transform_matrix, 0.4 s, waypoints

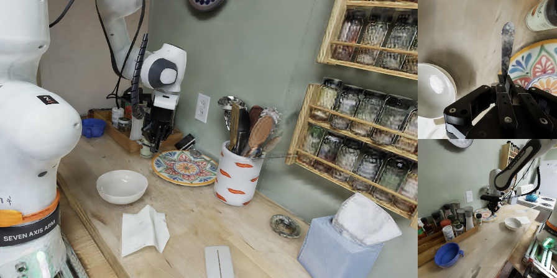R 406 168 95, -8 3 -100, 98 16 -8, 8. Camera -84 -513 495, 69 62 -37, 71 -68 17
matrix: -0.157 0.984 -0.083 0.406 0.987 0.160 0.034 0.168 0.047 -0.076 -0.996 0.095; gripper: 0.008

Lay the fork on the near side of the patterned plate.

matrix: -0.033 0.990 -0.141 0.449 0.999 0.033 0.002 0.142 0.006 -0.141 -0.990 0.066; gripper: 0.000
